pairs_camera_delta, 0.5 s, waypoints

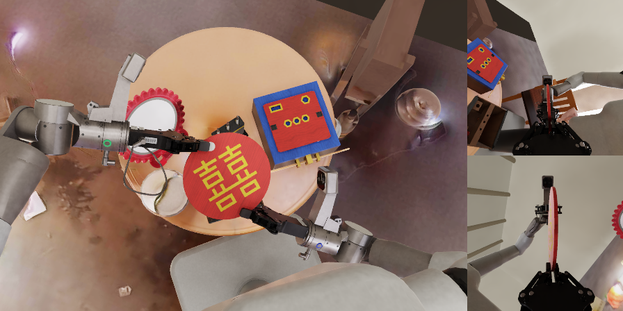R 20 111 828, -90 -31 -31, -25 -22 94, 5. L -54 -18 778, 95 12 28, 25 23 -94, 5. Camera 1176, 0 -24 -97

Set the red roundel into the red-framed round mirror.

R: position x=+2 y=+1 z=+1 rotation rx=-0.1 ry=+0.0 rz=+0.1 grip=+14 | L: rotation rx=-0.1 ry=-0.3 rz=-0.5 grip=-5
